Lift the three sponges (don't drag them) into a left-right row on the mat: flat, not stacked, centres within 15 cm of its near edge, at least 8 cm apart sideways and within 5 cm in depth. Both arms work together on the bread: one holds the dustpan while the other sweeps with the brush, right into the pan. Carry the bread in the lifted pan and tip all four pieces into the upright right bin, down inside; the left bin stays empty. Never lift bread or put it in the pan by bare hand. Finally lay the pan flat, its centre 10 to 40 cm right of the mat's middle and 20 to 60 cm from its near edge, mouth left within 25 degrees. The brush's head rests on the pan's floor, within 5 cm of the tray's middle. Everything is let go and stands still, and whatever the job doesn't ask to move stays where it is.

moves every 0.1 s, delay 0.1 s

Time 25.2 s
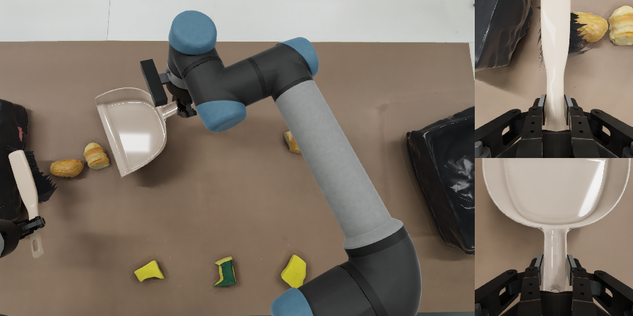C581 R465688312476596490463500593029 L382688239493599515592500538022

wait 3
R500505500 L500504500
R499509500501500499490 L500508500
R498519499501500497490 L500521500499500499490
R498528498502501496490 L500533500
R498532498502501495490 L500539500
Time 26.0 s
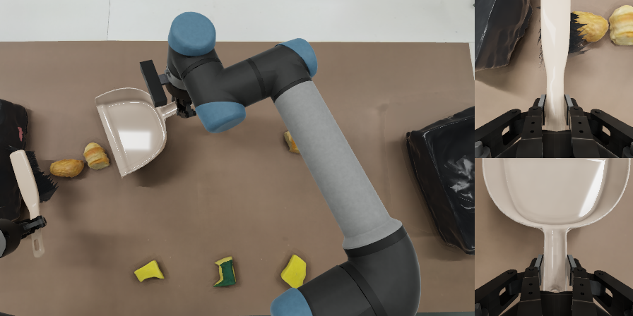C581 R464689312476597490463500593029 L382690239494599515592500538022

R498534498502501495490 L500540499
R498527498501501496490 L504531502
R499521499501500497490 L508522504
R499514499 L520514512
R500509499 L531508518
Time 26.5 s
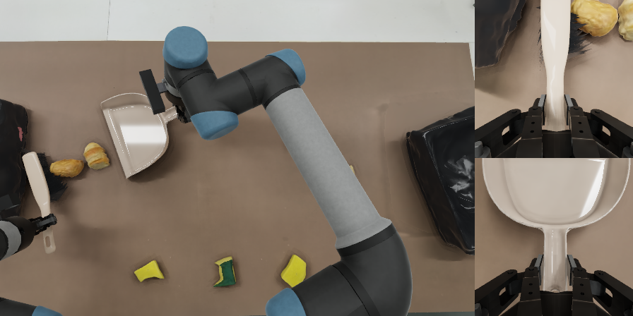C581 R463697312480598493463500593029 L383699240494599514592500538022

R500506499 L540504525
R501505499 L547502530
R501504499 L550501532500501500490
R501504499 L552500534
R501503500 L553500534
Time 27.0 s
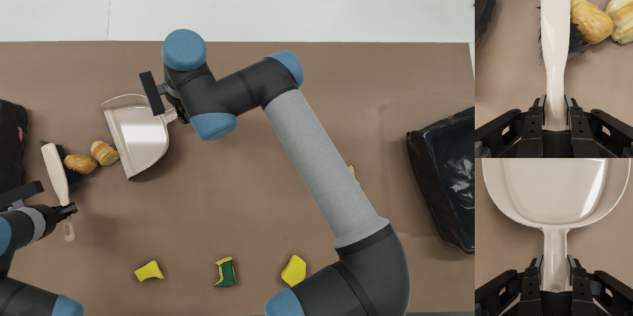C581 R463698312481598493463500593029 L394701247495599514593500538022

L554500534500502500490
L554500535
L555499535
L554496535
L554493535
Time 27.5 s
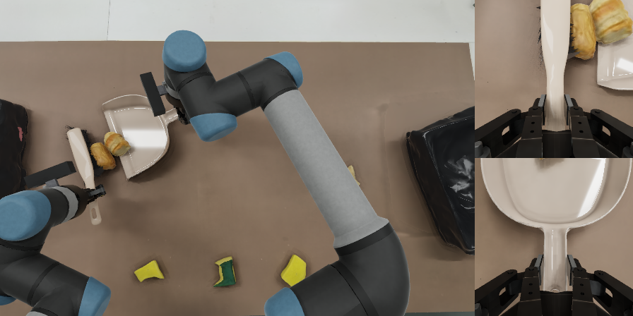C581 R464699312481598493463500593029 L410701257495599514593500537022

L550493531
L545494528
L534496521
L525497515
L515498510
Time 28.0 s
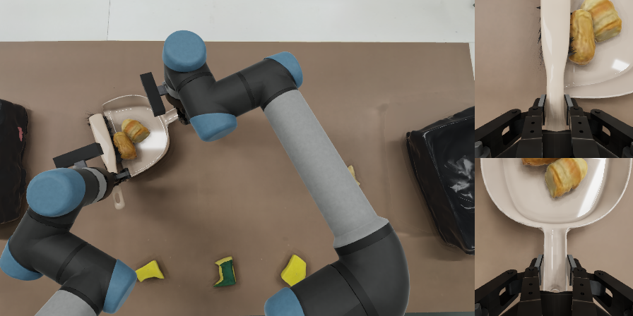C581 R464699311481598492463500593029 L424699266495599514593500536022

L509499506
L505500503
L503500502
hold
hold
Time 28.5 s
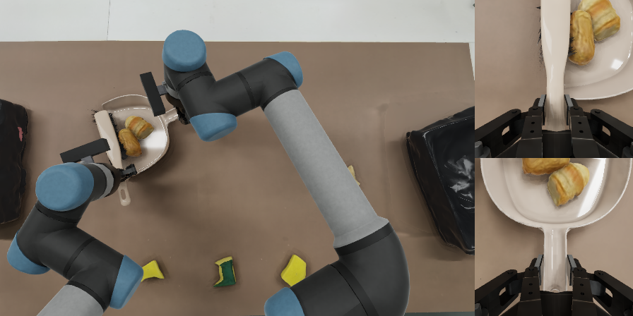C581 R464699312481598493463500593029 L427699268495599514593500536022

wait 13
R500499500 L498499499
R500498500 L498497499
R506493498499501503490 L490483496
R511489497498502505490 L483469493
R532483488497505507490 L482462492500502500490
R551480479497507508490 L484459492500503500490
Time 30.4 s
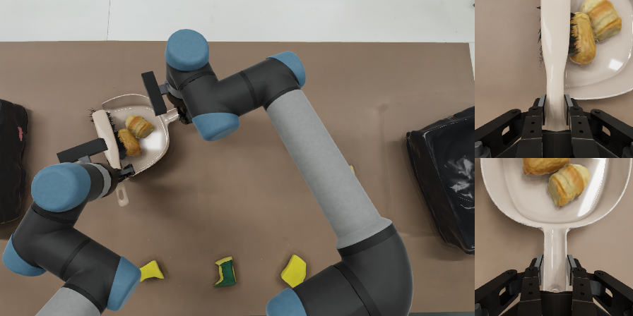C581 R465698311479597492464500593029 L426696267495599514593500536022

R575478466497511509490 L502468494500511500490
R593477456497514509490 L520478497500517500490
R605477448498516510490 L541487501500525500490
R611477442498517510490 L556493504500531500490
R613477439498518510490 L566496508500536499490
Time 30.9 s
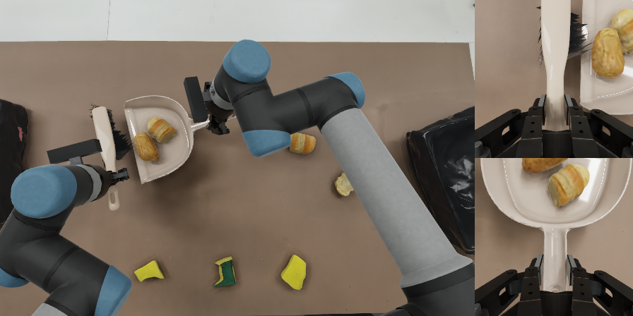C581 R487691302469595492475500597029 L428687266496599514597500524022

R613478437498518510490 L572499511500538499490
R611481436499518509490 L575500515500539499490
R609485435499518507490 L577500518500540500490
R606490435500518505490 L578500522500540500490
R604494435500519503490 L579501525500540500490
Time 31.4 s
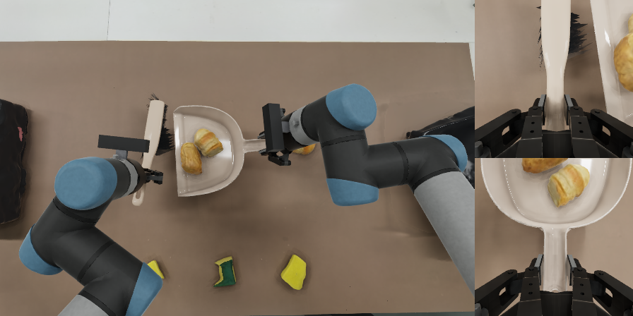C581 R521685285459591497494500600029 L448687269502599514599500485022

R601497435500519502490 L581501529500540500490
R600499436500519501490 L582501532500540500490
R598501436500518501490 L583501535500540500490
R596501436500518500490 L585502537500540499490
R594503437500518500490 L587502540500541499490
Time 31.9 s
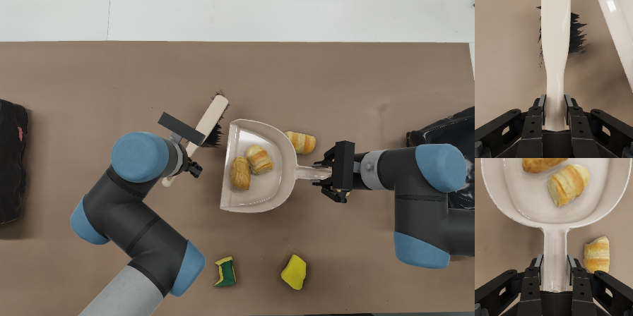C581 R552683266458590506514500599029 L472687279508599512584500446022

R593504437499518499490 L589502543500541499490
R591507437499518498490 L591502545500540500490
R590508438498518498490 L593502546500540500490
R588509438498519497490 L586502543500535500490
R587510439498519497490 L578502539500532500490
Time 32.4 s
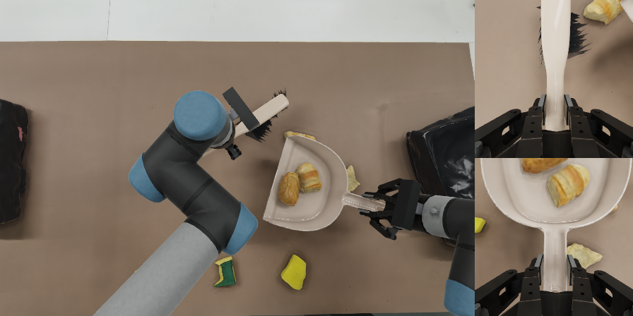C581 R581684249460591513532500595029 L498687292512599508555500416022

R585510439498519497490 L559502529500523500490
R584510440498518497490 L542502520500517500490
R582510441498518497490 L526502511500510500490
R580510443498518497490 L515502506500506500490
R570509449498516497490 L509502502
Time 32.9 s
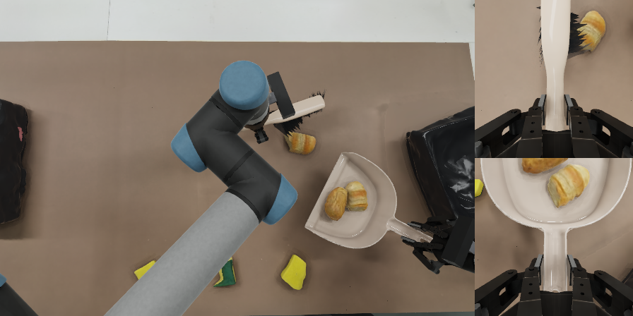C581 R608687231467592519550500586029 L514688301514599505534500406022

R560509455498514497490 L505501501
R543508467498510498490 L503501500
R529507476498507498490 L502501499
R516505485499504499490 L502501499
R508504491
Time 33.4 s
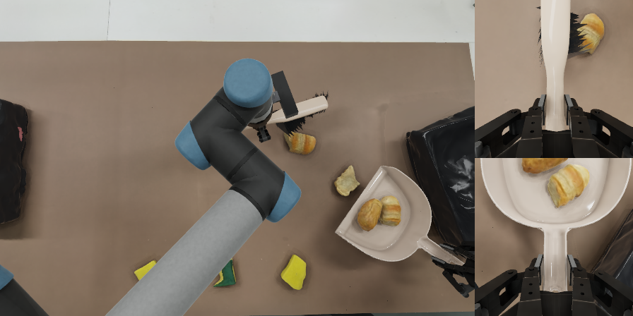C581 R625689220472594522561500579029 L516688301514599505532500405022

R503503495
R501502497
R499502498
R499501498
R499501498
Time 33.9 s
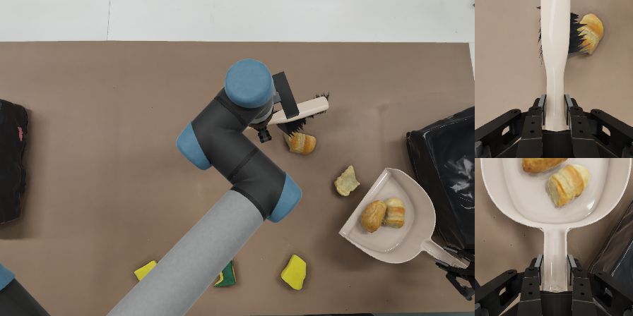C581 R627689218473594522563499578029 L516688301514599505532500405022

R499501498
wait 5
R500502501499500499490 L500504500
R500504501 L500508500
R498511502496500496490 L500522500
R497517503494500493490 L499535500
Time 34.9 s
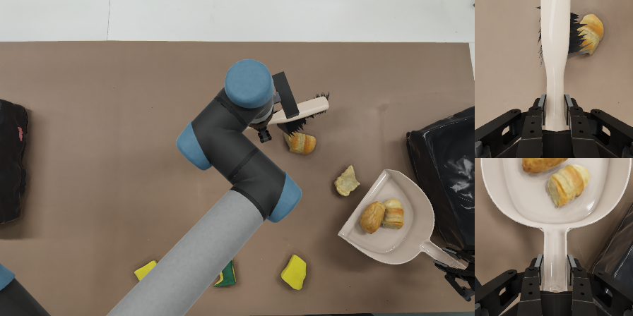C581 R626690218473594521562500578029 L516688301514599505532500405022

R495521505493500491490 L499540500
R495524505492500490490 L499540499
R495522505493500491490 L502531494500499499490
R495520505494500492490 L506522488
R496514504495500494490 L514514474500497499490
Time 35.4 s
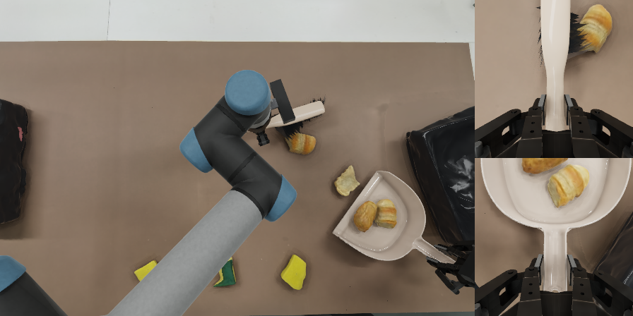C581 R625696219481597515562500578029 L517698301515599505532500405022

R497510503497500496490 L522509461500496500490
R498506502498500498490 L529504448500492500490
R499503501 L534501439500490500490
R499502501 L538500432500486500490
L540499429500484500490
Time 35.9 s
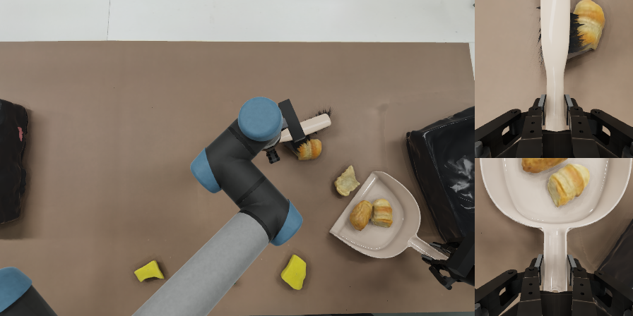C581 R625698220485598511562500578029 L523701289514599506538500407022

L542498426500481500490
L544498425500480500490
L545498425500480500490
L546498426500480500490
L547498428500481500490
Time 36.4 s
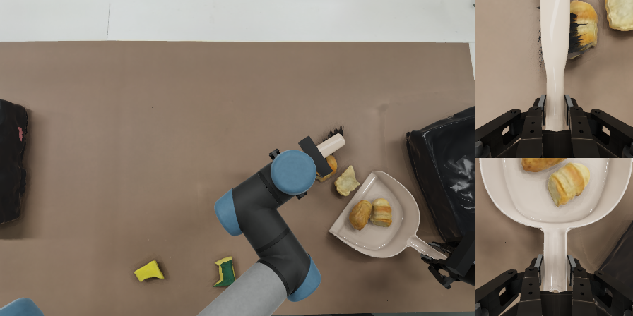C581 R624699220486598511562500578029 L536701267513599508555500416022

L547498429500482500490
L545497432501485500490
L544497434501487500490
L541494438501491500490
L539491441500494500490
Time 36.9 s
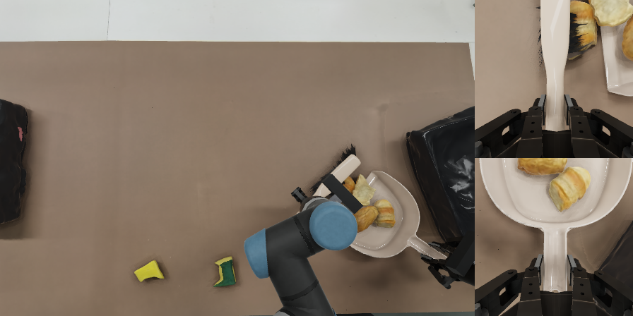C581 R624699220486598511562500578029 L551701247511599510569500427022

L534491448500497500490
L531491454
L523493466
L517494476
L510495485
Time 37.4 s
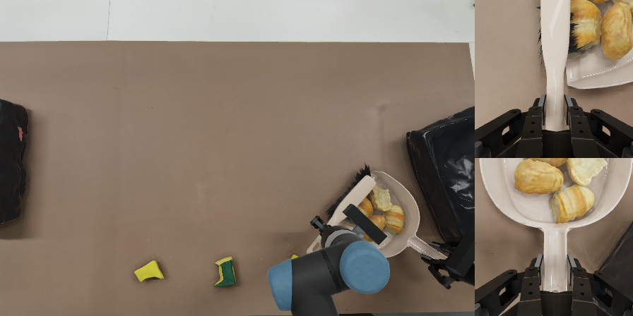C581 R624699220485598511562500578029 L560700232510599511571500430022

L506496492
L504496496
L502496498
L502496499
L501497500
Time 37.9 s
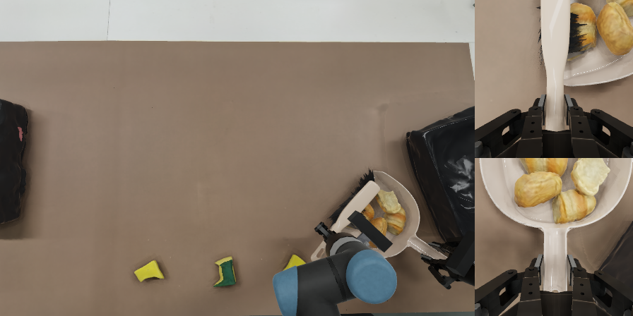C581 R624699220485598511562500578029 L562699229510599511571500430022

L501497500
L501497500
L501498500
hold
hold
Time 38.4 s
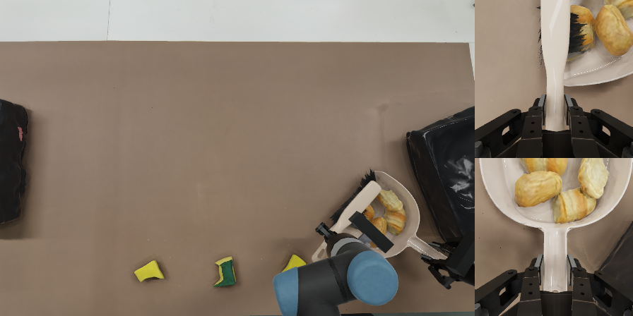C581 R624699220485598511562500578029 L563699229511599511571500430022

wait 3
L497495503
L494488505
R500499500 L488474510
L483462514
R502488499501500502490 L482459515
R503477498503500503490 L482461514
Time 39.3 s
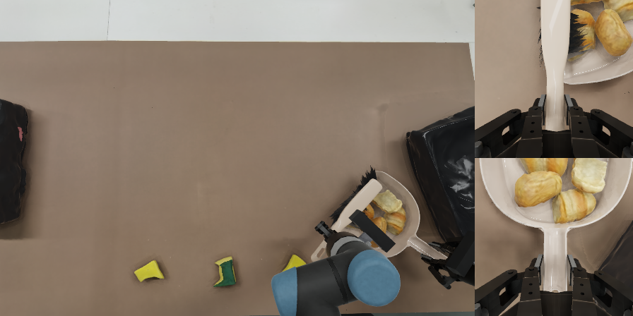C581 R624699220485598511562500578029 L561693230511599511571500430022

R506461497505500506490 L477468512500499500490
R508448497507500508490 L471474510
R521440502508497510490 L454479510500497500490
R533434507509494511490 L439483511500496500490
R554434518508489511490 L425486512500495500490
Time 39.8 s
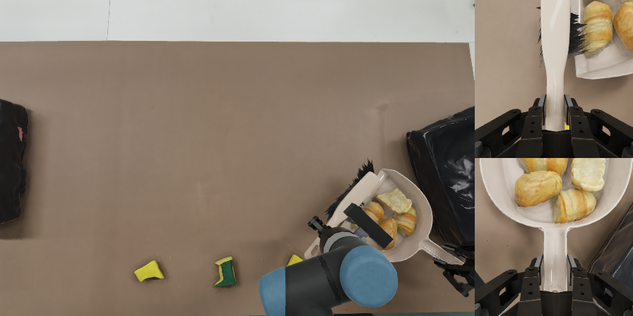C581 R627687219479596516562501579029 L553683233511599511572500431022

R572435528508485511490 L416487512500495500490
R585446537506482509490 L411488513500495500490
R594458543505480507490 L408488513500495500490
R597473547503479505490 L407488513499495500490
R598485550502478503490 L407488513499495500490
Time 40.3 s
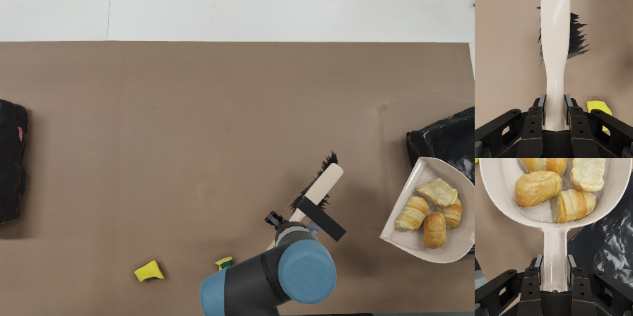C581 R648669228467592518549500587029 L529678237510599512575500434022

R596493552501478502490 L407488513499494500490
R595498553500478501490 L407488513500494500490
R592501555500477501490 L407488512500494500490
R590502555500477500490 L407489512500495500490
R587503556500477499490 L409491512500495500490
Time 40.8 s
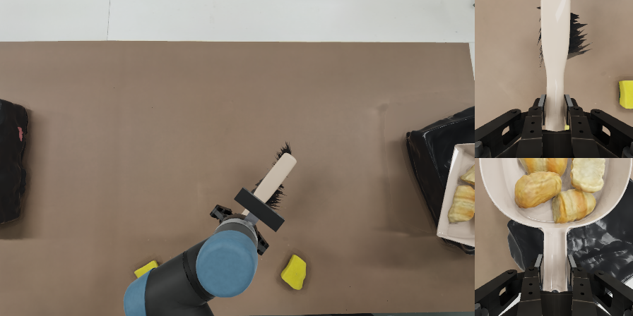C581 R677666244461592511528500596029 L502674241510599513579500439022

R585504556500477499490 L410494512499495500490
R582504557500477498490 L420497510499495500490
R580505557500477497490 L429500508499496500490
R576505556500477497490 L447501506499497501490
R573505555500478496490 L463502504
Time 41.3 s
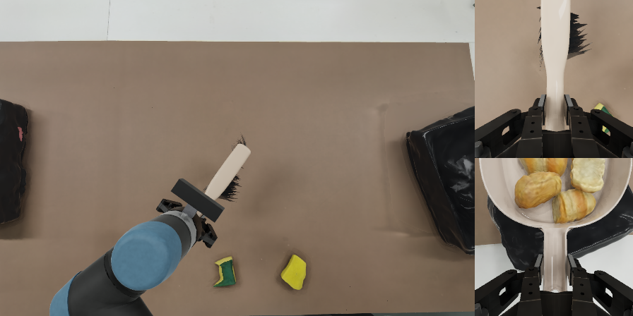C581 R702666261461592503505499600029 L477671244510599513582500443022

R563505549499480496490 L477503502
R553505543499483496490 L486503501
R538505532499487497490 L491503500
R525505522499491498490 L494503499
R514504513500494499490 L496503499
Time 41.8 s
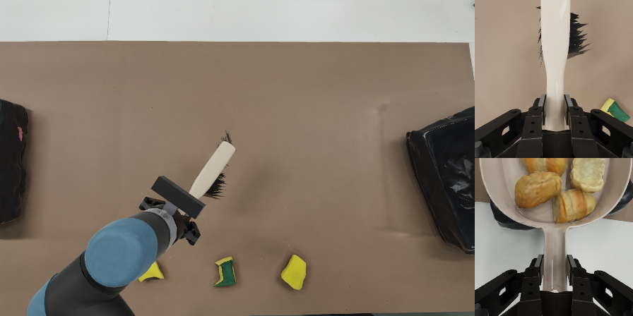C581 R721667275465594495486500599029 L471671245509599513583500444022

R507504507500497499490 L497503499
R503503504 L498502499
R501503502
R500503502
R500502501
